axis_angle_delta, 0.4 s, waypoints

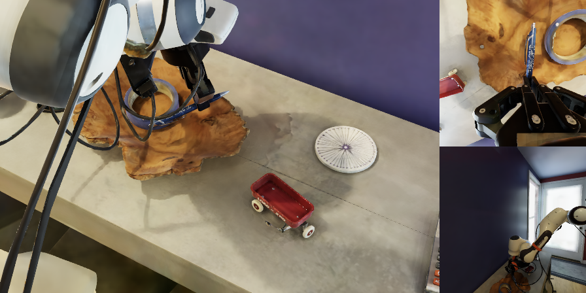R 623 228 88, 17 -8 -98, 39 92 -1, 11. Camera 72 -363 862, 48 47 -74, 70 -71 0

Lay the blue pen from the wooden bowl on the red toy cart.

position: -0.6 -13.4 3.2; rotation: 0.14 0.46 0.88 16.3; gripper: 0.0
